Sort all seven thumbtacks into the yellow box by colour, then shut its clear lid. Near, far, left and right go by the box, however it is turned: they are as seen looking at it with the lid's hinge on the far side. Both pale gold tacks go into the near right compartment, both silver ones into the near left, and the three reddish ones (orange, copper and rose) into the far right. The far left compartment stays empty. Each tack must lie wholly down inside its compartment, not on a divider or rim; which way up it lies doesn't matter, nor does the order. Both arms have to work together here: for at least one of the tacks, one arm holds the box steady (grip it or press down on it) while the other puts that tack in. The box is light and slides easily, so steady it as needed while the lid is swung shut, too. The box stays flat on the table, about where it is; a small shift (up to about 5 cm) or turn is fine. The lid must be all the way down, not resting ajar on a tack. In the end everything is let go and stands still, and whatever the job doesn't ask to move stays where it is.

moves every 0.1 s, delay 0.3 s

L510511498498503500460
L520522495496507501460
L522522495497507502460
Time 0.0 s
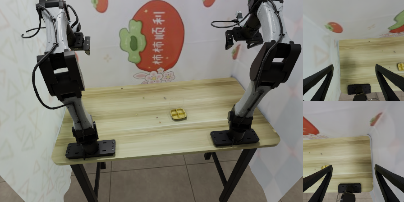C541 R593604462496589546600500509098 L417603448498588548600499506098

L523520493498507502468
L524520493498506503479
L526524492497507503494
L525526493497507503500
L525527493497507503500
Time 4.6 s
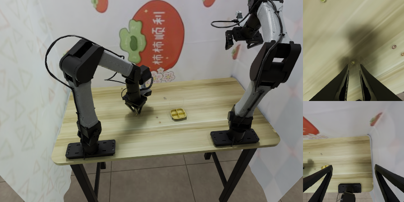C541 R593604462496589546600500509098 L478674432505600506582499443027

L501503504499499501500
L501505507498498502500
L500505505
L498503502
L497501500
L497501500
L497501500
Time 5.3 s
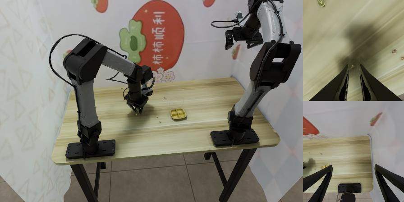C541 R593604462496589546600500509098 L479675433504600505583499444027

L497501500
L497501500
L498501500
L497505498498500501500
L496510497497500503500
L495510496496500503500
L496509497497500502500
L498504498499500501473
L497502499499500501473
L498501499499500501493
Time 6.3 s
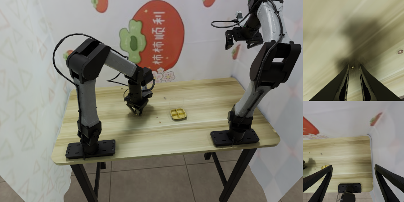C541 R593604462496589546600500509098 L478678433502600502583500444027

L498501499499500500492
L499501500500500500492
L500493503503500498492
L502485505505500496492
L504477507508500494492
L506470509510500492492
L518462503511506497492
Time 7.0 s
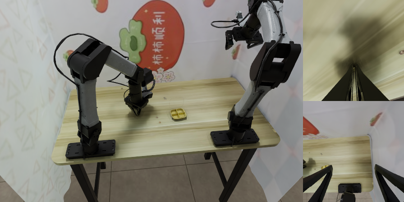C541 R593604462496589546600500509098 L478678433501600501583500444008

L530458497510512502492
L540464492511514504492
L542474492512513505492
L537484489511511507492
L524492493508507506492
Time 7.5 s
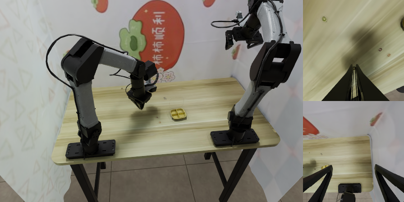C541 R593604462496589546600500509098 L486667433506599510578502437008

L524496494508507506492
L529497494509508507492
L538498491510511507492
L528498494508508505492
L527497500508507506492
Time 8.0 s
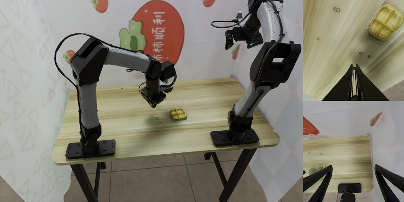C541 R593604462496589546600500509098 L500661428502598519566513426008

L531496504509508506492
L540498505510511507492
L529499503509510505492
L529500507509511506492
L530499510509512507492
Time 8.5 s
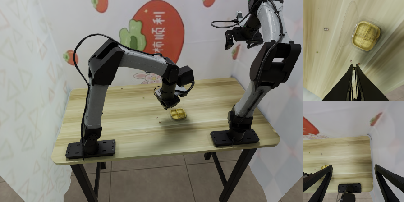C541 R593604462496589546600500509098 L515662426498596526555523420008

L534501511509512507492
L528502508508512507492
L520506506507509505492
L514508505506507504492
L510509503505506504492
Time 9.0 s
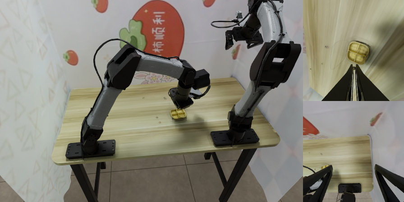C541 R593604462496589546600500509098 L529663428496594534544532416008

L510508502504505503492
L510506502504505502492
L510505502504504501492
L508506501503504502492
L505507500503503502492
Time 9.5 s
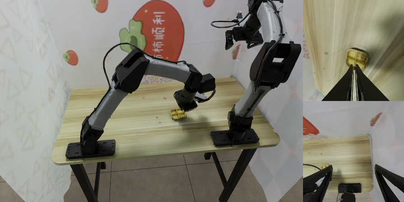C541 R593604462496589546600500509098 L533667430494593537538536415008

L504507499502503502492
L503504499503503502492
L503503499503503502492
L503501499503503501492
L503501500503503501492
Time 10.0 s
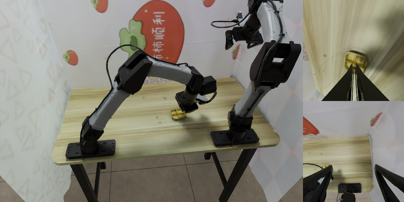C541 R593604462496589546600500509098 L534669430493593537537537415008

L503501500502503501492
L503501499502503501492
L502501499502502501492
hold
hold
hold
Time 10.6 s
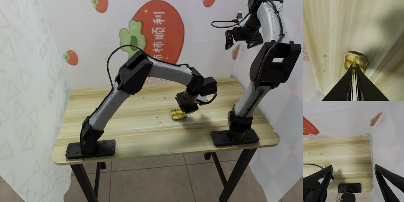C541 R593604462496589546600500509098 L535670430493592538535538415008

hold
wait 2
L499508500499500502492
L499516499499500503492
L499517499499500504492
L498513499499500503492
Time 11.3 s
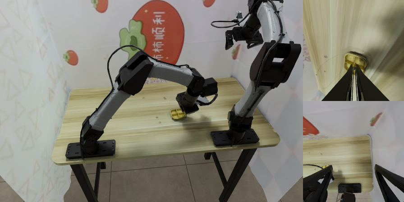C541 R593604462496589546600500509098 L535670430492592540534540415008

L499505499
hold
L501498500500500500514
L501498500500500500506
hold
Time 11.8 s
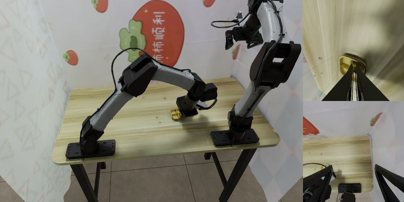C541 R593604462496589546600500509098 L534676430488592538532540414008

hold
hold
hold
hold
L502491500500500498500
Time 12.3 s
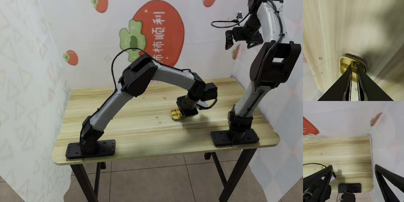C541 R593604462496589546600500509098 L534675430489592539532540414014

L504482501501500495500
L505470501502500492500
L506459502503500490500
L500450502503500491500
L494447503502500492500
L484439506502500494500
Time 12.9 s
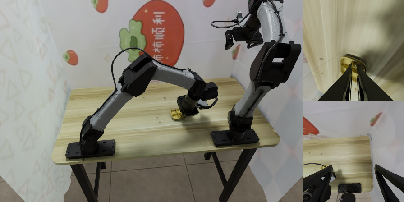C541 R593604462496589546600500509098 L535674430490592539533540414014

L477431509501500495500
L471437515503496492500
L469448522504492487500
L467464519504491490500
L462483519503490491512
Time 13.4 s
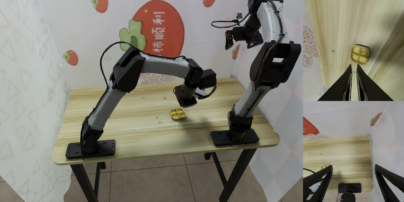C541 R593604462496589546600500509098 L531656430494591540533540415014

L460495520504488490512
L457497520504487490507
L456496521504486489500
L456497522504485488500
L457499521504485489500
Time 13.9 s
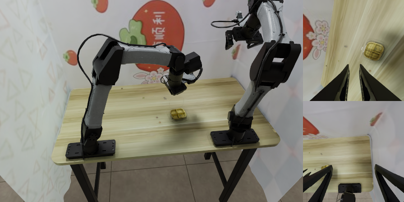C541 R593604462496589546600500509098 L520647439502589545548539421026

L457501520504485489500
L457503520504485488500
L458503518503486488500
L458504518503486488500
L460505518503486487500
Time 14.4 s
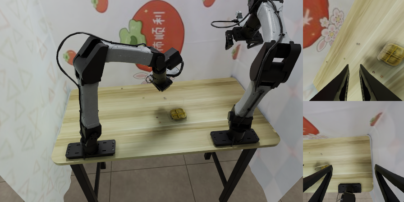C541 R593604462496589546600500509098 L505647449506585552566536434026

L463506516502487488500
L462508515501488487500
L463508516502488486500
L464508514502488486500
L465509514502488486500
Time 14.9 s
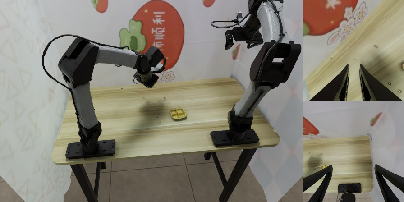C541 R593604462496589546600500509098 L490649460506580560581531451026

L465511514502488486500
L467512513502489486500
L468514513502489486500
L469516514503489486500
L470519513502489486500
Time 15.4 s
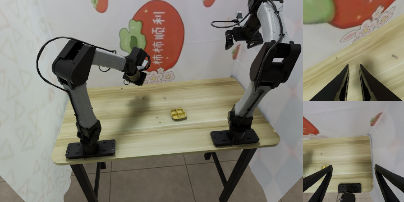C541 R593604462496589546600500509098 L476653470506574566593520468026

L472529512499490488500
L474535510498491489500
L477535508498493489500
L483528502497495491500
L487524500497498493500
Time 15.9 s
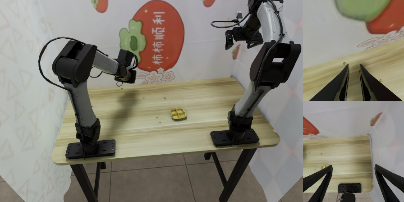C541 R593604462496589546600500509098 L464657481505567574599509486026

L489521500498500495500
L489521499497500496500
L489520497496501497500
L492516497497501497500
L493513497498502498500
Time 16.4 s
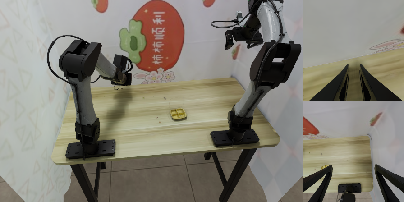C541 R593604462496589546600500509098 L458665486504566575600502492026

L494512497498502498500
L496512496498502498500
L497513496497502499500
L498512496497502499500
L498508496498502498500
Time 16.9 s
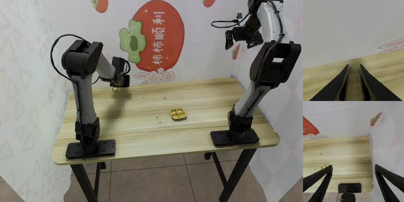C541 R593604462496589546600500509098 L455669487504567574600501493026

L498504497
L498501497
L498501497
L498502497
L498502497
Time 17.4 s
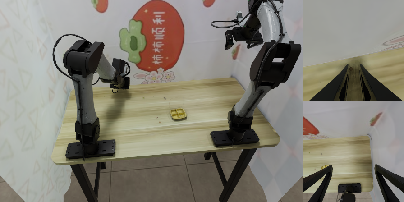C541 R593604462496589546600500509098 L455672487504569572600501493026

L499502496
L500503495
L500502496
hold
L499498500
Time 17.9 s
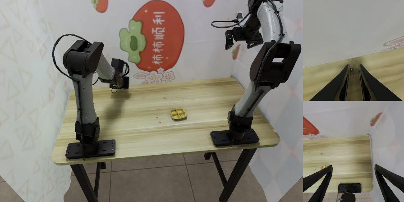C541 R593604462496589546600500509098 L455673487506569572600500492026

L499497501
L499497501
L500497501
L500497501
L500497501
L500497501
L500498500
L500498501
L500498500
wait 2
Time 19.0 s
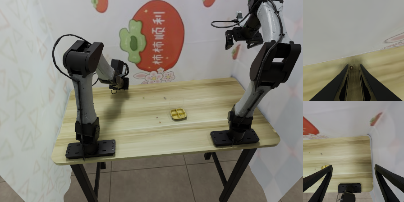C541 R593604462496589546600500509098 L455673486507569572600499491026

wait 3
L497505502498499501500
L493510505497498501500
L494510505498498501500
L496509505
L499508504
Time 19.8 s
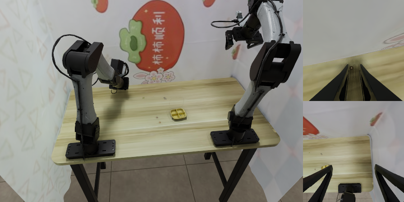C541 R593604462496589546600500509098 L454673486507569572600499491026

L499506505
L499507505
L499507505
L500503505
L500498505
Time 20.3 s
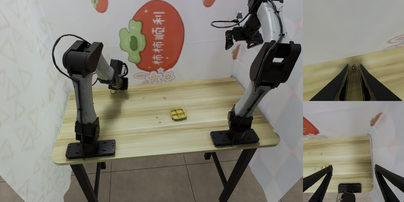C541 R593604462496589546600500509098 L453674486506570571600499492026

L500502503499500500500
L499509500497500501500
L499511497497500501500
L499511496497500501500
L499507497498500500473
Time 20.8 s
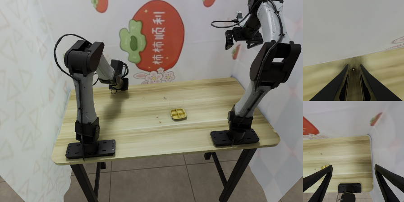C541 R593604462496589546600500509098 L453676487506571571600499493026

L499505497498500500473
L500505496498500500492
L500505496498500500492
L500505496498500500492
L501497499500500500492
